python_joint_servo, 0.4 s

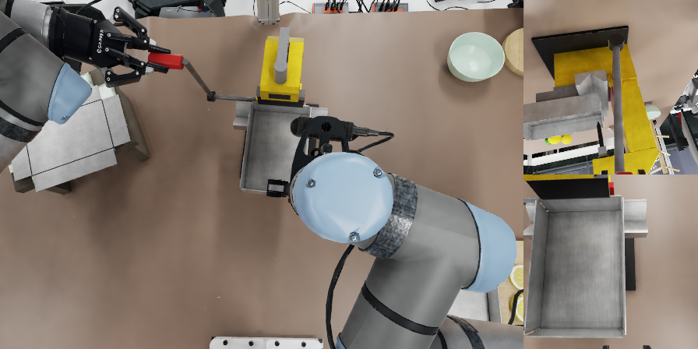R joints 31 -45 116 -116 101 74, 424 -83 260, 20 2 -98, -11 -99 -4, 32. L joints -64 -136 -82 2 -211 -19, 656 172 319, -2 -88 -48, 98 -12 17, 28. Camera 318 -35 833, 23 5 -97, 0 -100 -5
right.servo_j([0.547, -0.781, 2.022, -2.019, 1.762, 1.299])
right.gripper.move(0.032)
left.servo_j([-1.119, -2.377, -1.424, 0.042, -3.682, -0.329])
left.gripper.move(0.028)

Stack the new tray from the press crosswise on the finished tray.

right.servo_j([0.645, -0.791, 1.801, -1.796, 1.815, 1.230])
left.servo_j([-1.119, -2.376, -1.428, 0.045, -3.686, -0.326])
left.gripper.move(0.029)
